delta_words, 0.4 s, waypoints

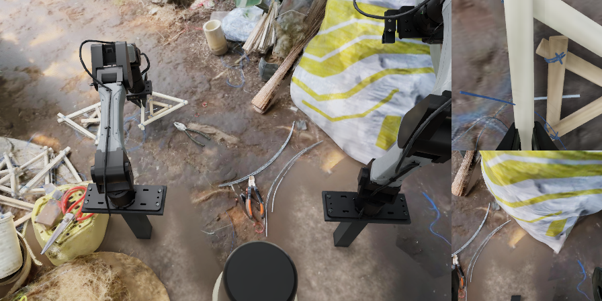R 396 571 656, 3 88 47, 100 -1 -5, 98. L -337 1084 900, 1 100 -4, 99 0 12, 12. Camera 1135, -2 84 54, 100 2 0

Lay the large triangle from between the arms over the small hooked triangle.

R right 0 tipaway 0 L left 2 away 8 tipaway 1 ccw 1 close 12
